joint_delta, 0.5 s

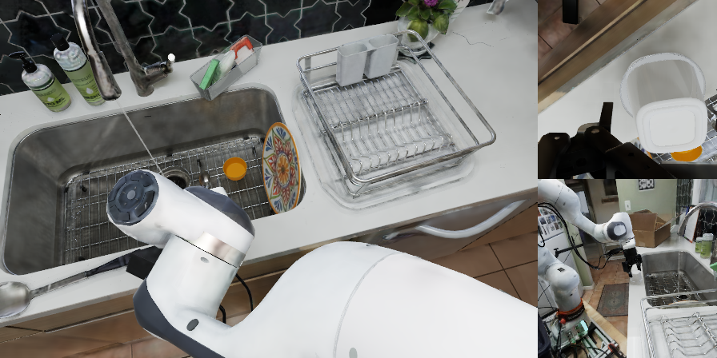R joints 4 -27 -18 -155 -24 130 86, 364 -124 52, 0 -17 -98, 99 10 -2, 81. Camera 136 -2 748, 25 -40 -88, -86 -51 -2

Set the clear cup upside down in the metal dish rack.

R499499498496500511502456
